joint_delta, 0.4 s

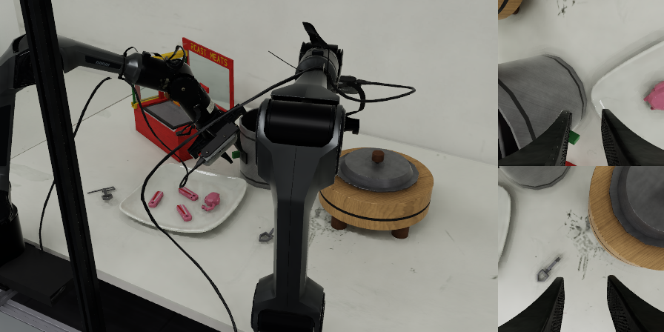R joints 16 82 -71 1 58 -4, 330 -190 212, 39 16 -91, 37 -93 0, 34. L joints -41 107 -80 11 37 72, 381 16 124, 46 -24 -85, -75 41 -52, 25. Camera -546 -541 711, 76 42 -50, 49 -87 0

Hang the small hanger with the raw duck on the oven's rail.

R500500500500500500501 L430518502591511574501
